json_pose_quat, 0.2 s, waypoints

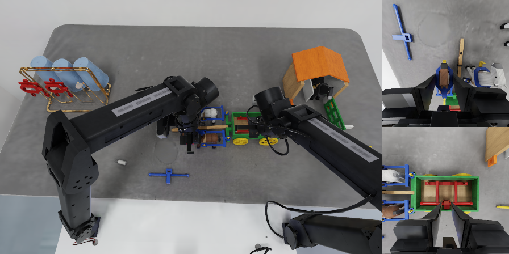R 300 -212 81, 35 0 -94, 2 -100 0, 21. L 276 -3 81, 1 -9 -100, 100 3 1, 38. Camera 3 -16 717, 43 3 -90, 3 -100 -2
{"right": {"position": [0.300, -0.212, 0.081], "rotation": [0.001, -0.984, -0.008, -0.179], "gripper": 0.021}, "left": {"position": [0.276, -0.003, 0.081], "rotation": [0.035, 0.694, 0.718, -0.030], "gripper": 0.038}}

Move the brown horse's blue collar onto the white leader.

{"right": {"position": [0.295, -0.212, 0.092], "rotation": [0.000, -0.984, -0.010, -0.177], "gripper": 0.027}, "left": {"position": [0.276, 0.005, 0.093], "rotation": [0.069, 0.692, 0.716, -0.064], "gripper": 0.027}}
